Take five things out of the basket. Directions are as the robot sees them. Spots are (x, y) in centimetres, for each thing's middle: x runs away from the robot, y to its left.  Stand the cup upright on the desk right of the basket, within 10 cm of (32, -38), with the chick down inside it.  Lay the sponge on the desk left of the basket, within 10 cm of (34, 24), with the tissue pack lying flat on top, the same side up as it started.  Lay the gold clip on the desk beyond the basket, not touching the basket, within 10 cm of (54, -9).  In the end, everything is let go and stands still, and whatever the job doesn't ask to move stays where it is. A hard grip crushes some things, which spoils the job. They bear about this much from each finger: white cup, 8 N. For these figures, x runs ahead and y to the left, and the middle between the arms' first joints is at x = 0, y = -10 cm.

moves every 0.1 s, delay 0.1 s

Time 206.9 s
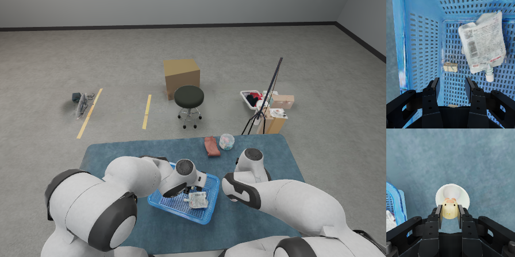C550 R562737350500600500594500467023e566603257 L500746361506598521472522407040e445606288

R502501499 L503502502
hold
hold
hold
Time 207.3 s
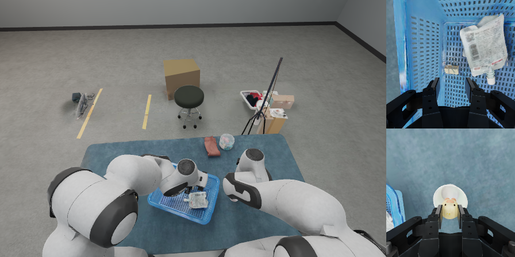C550 R562737350500600500594500467023e566603257 L501747361506598521472522407040e445606290

hold
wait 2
R500508501 L501510503500501499500
R500516502 L501521505500502499500
R500522502 L502527506
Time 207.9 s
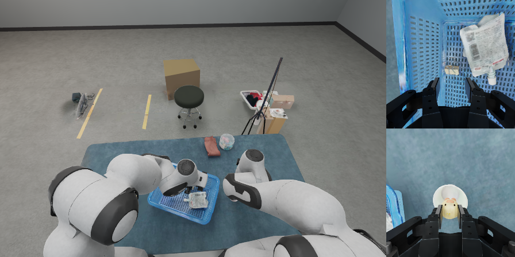C550 R562740350500600500594500467023e566602260 L501751362507598521470522407040e445608293

R500519502 L502523507501501500500
R500514502 L503514506
R500508501 L502509503
R499507501 L501509502
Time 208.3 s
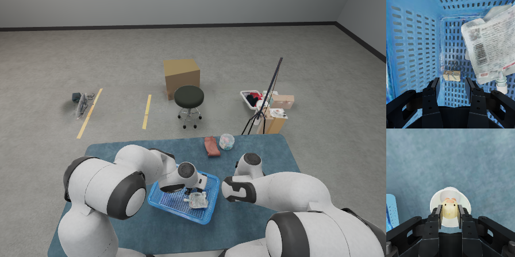C550 R563746350500600500594500467023e565602268 L501758364507597521469523408040e446612303

R499507501 L500508503
R500508500 L501509502
R500507500 L502507502
R500505501 L502506502
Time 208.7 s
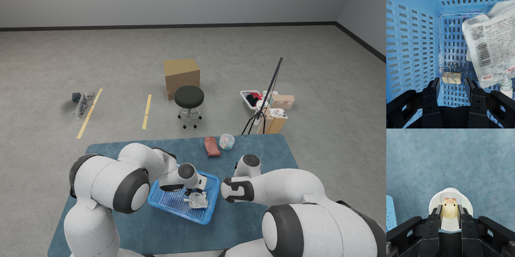C550 R562749350500600500594500467023e564602272 L501761365507597521469523408040e447614306

R500506501 L501506502
R500507501 L501507502
R500505501 L501505501
R500502501500500500514 L501502500500500500460
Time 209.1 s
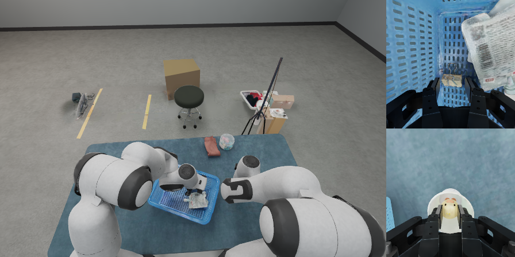C550 R562751350500600500594500467023e564602275 L502764365507597522469523408040e449615308

R500500501500500500505 L501499500500500500460
R500500501500500500505 L500499500500500500463
L500499500500500500470
L500500500500500500470
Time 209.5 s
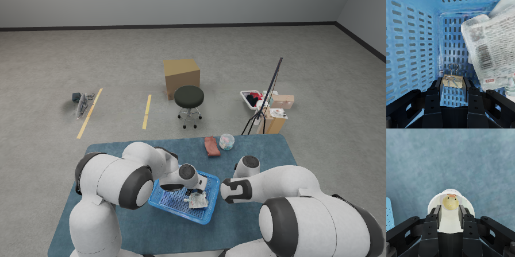C550 R562751350500600500594500467028e564602275 L502764365507597521469523408031e449616309

L500500500500500500470
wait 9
R501491500 L500486499
R500482500 L499473498
R500466499 L496454501499501501490
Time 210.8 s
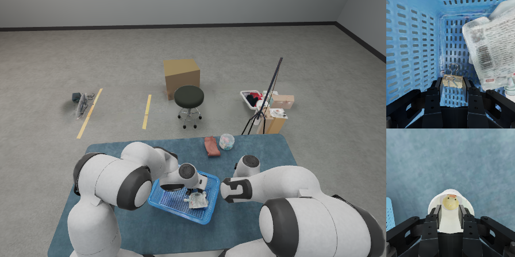C550 R562749351500600500594500467028e564602273 L502761366508597522469523408031e448614306

R500457498 L496449503497500501490
R501472498 L498467503497500501490
R501474498 L498468509496501501490
R500470499 L498463517495500501490
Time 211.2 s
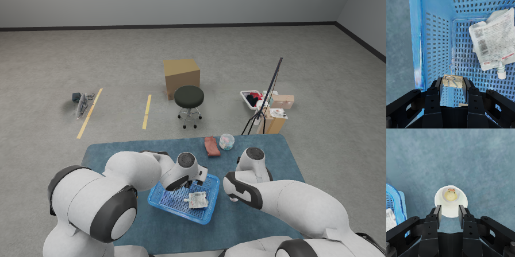C550 R562735350500600500594501467028e567603255 L501744367506598520469520407031e444606291

R500465500500501500540 L494463530496500501490
R501476498499501500540 L495479530496501502490
R500492498499500500540 L496496530495501501490
R499495500500500499540 L495498523
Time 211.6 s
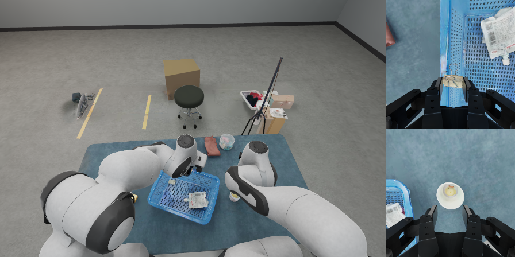C550 R563725350500600500594500466044e568605246 L499732378504599514468514406031e443605288

R500496500500500500536 L497498523498500501490
R500500498500500500527 L498504524
R500501499500500500518 L494507537497500500490
R500500500500500500509 L495505526
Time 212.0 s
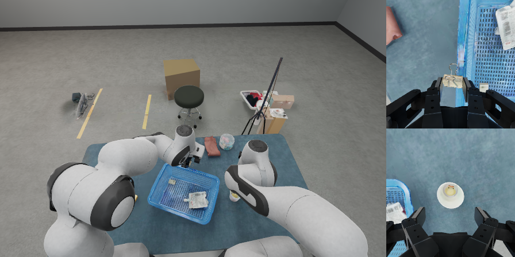C550 R562724350500600500594500467085e568605245 L495733392503599510469511406031e440609299

L498510518497500501490
L499516519497500502490
L496524530496500502490
L497517522
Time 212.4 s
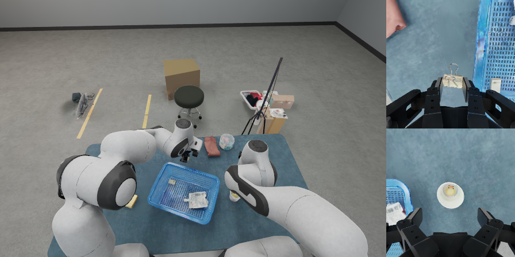C550 R562723350500600500594500467085e568605245 L493740400502600505469506405031e439615309

L499516514
L500520512499500501490
L498531518497500501490
L497535520496500501490
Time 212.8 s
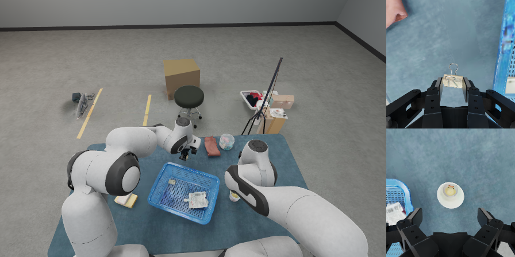C550 R562724350500600500594500467085e568605245 L492747405501600503468503405031e438621318

L498530518
L500517511
L501517505
L500519502
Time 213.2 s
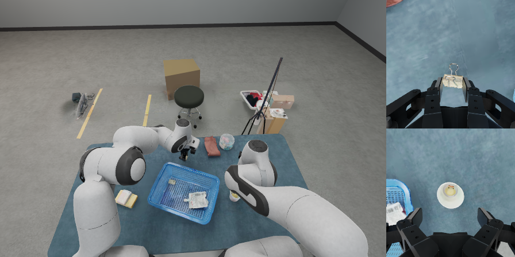C550 R562723350500600500594500467085e568605245 L491758411500600500468500405031e438630327

L501519501
L501515501
L501504501500500500514
L501500501500500500514
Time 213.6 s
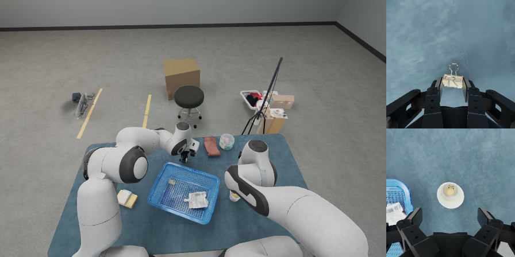C550 R562723350500600500594500467085e568605245 L491764411500600500468500405031e439633330

L501500501499500500514
L500501500499500500508
hold
hold
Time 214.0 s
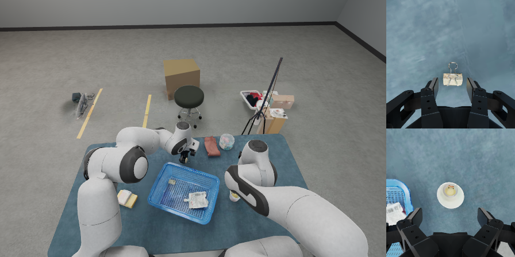C550 R562723350500600500594500467085e568605245 L491764411500600500469500405044e439633329

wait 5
L501487500
L500475500
L499463499
L498463497
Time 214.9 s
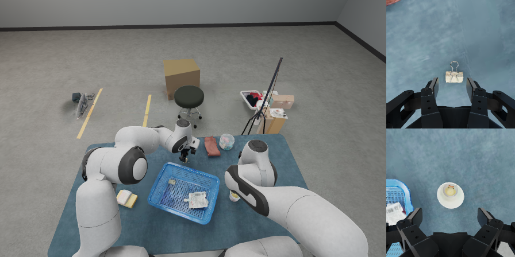C550 R562723350500600500594500467085e568605245 L491757412500600500468500405044e439631327

Re505501499 L499466497
Re505501499 L499467498
L499469498
L499474498
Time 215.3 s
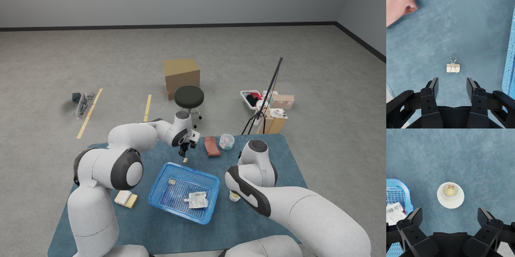C550 R562723350500600500594500467085e569606245 L491743412500600500468500405044e438624321

L500481498
L500487499
L499489499500500500540
L499490499500500500540
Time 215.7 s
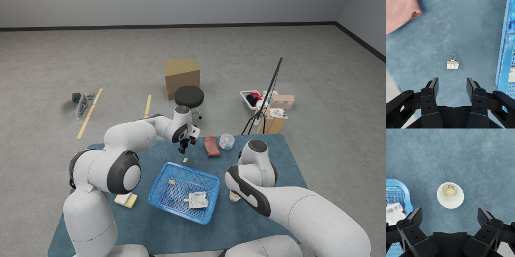C550 R562723350500600500594500466085e569606245 L491735412500600500468500405045e438621318

L499490498500500501539
L499492498499500501530
L499493499499500500521
L499493500500500500512
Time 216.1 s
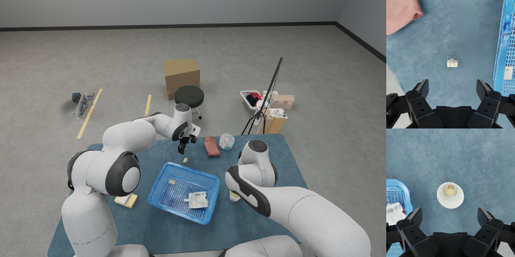C550 R562723350500600500594500467085e569606245 L491731412500600500468500405082e438619316

L499492499
L499494498
L499497498
L498500499
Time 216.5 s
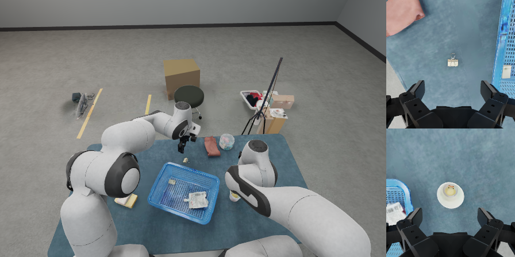C550 R562723350500600500594500467085e569606245 L491729412500600500468500405085e438619315

hold
hold
hold
hold
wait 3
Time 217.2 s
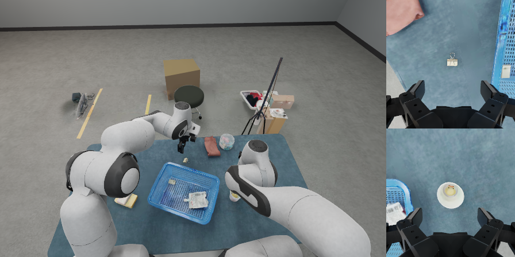C550 R562723350500600500594500467085e569606245 L491729412500600500468500405085e438619315

hold
hold
hold
hold
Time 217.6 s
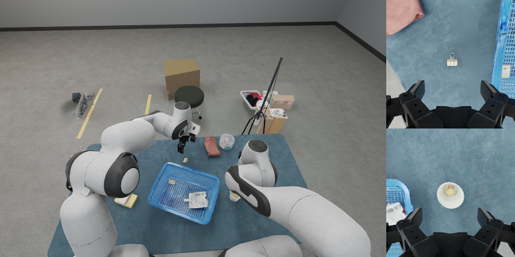C550 R562723350500600500594500467085e569606245 L491729411500600500468500405085e438619315

hold
hold
hold
hold
